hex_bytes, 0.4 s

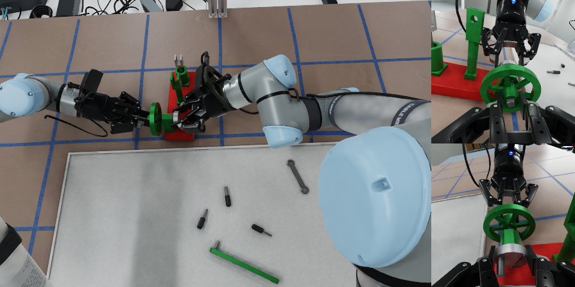R -130 723 396, -83 55 -6, 3 14 99, 47. L -205 726 397, 93 35 -11, -2 -25 -97, 26. Camera 792, -3 91 41, 100 4 0

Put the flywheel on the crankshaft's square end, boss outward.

800800800800800800ED881280182E800800800FEC
